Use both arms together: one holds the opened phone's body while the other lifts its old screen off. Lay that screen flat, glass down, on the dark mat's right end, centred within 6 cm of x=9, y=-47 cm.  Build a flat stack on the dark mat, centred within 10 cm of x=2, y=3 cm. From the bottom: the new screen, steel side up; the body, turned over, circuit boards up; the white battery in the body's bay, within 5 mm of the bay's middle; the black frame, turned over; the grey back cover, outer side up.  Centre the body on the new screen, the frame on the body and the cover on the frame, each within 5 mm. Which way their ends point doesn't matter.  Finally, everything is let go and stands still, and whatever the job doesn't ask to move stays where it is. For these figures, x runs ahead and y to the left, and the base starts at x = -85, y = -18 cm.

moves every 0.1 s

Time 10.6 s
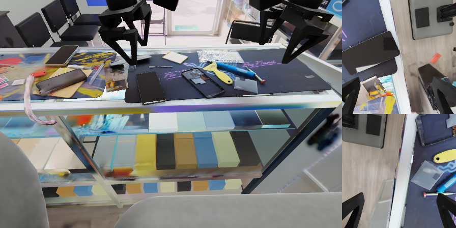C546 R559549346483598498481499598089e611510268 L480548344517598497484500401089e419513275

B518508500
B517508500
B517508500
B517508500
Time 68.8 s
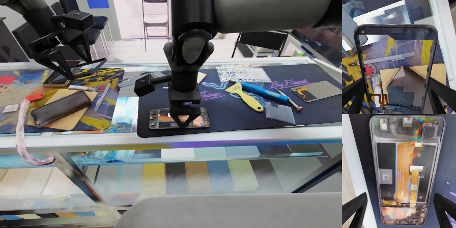C547 R510585325499600500496500600083e578510295 L444563344533594491474499403075e422507258

R494473504502500499507
R494480501501500499506
R495486500
R497493500
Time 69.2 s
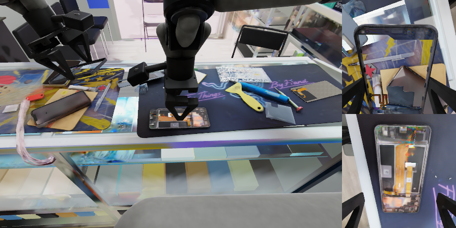C547 R508578325500600501495499600089e575503292 L444563344533594491474499403075e422507258

R499497501e497493495
Re498494496
R501498503
hold
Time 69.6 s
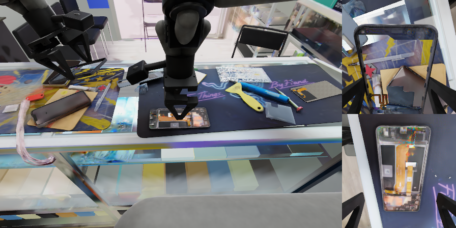C547 R507577325500600500496500600089e574502291 L444563344533594491474499403075e422507258

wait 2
R503499508500503501500
R505499514500505502500
R510498529501511503500
R514497540501515504500
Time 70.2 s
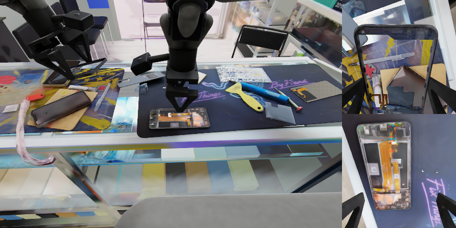C547 R509576333497600502505498600089e574502292 L444563344533594491474499403075e422507258

R518497552501519505500e499505504
R520497555501519506500e496505505
R520496556502520506500
R517498553501519506500
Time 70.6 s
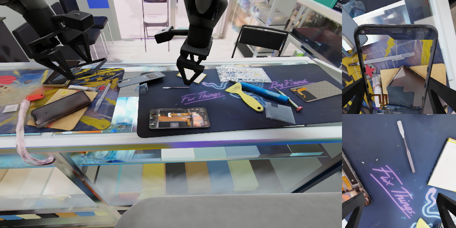C547 R519574356490599507534497594089e573505294 L444563344533594491474499403075e422507258

R515499551501519505500
R516501549501518505500
R508509535500513504500
R504515524499509503500
